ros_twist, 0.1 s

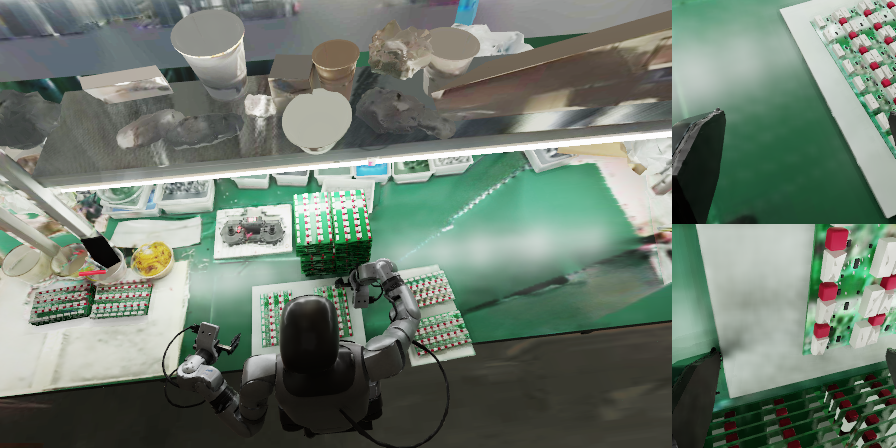R 301 -95 26, 18 33 -93, -8 94 32, 80. L 160 283 106, 75 -31 -59, -36 -93 3, 80. Camera -151 -37 1191, 51 -3 -86, -9 -100 -2

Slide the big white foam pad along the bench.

right_twist: {linear: {x: -0.017, y: 0.054, z: 0.003}, angular: {x: -0.01, y: 0.00, z: -0.05}}
right_gripper: {position: 0.080}
left_twist: {linear: {x: 0.000, y: 0.000, z: 0.000}, angular: {x: 0.00, y: 0.00, z: 0.00}}
left_gripper: {position: 0.080}
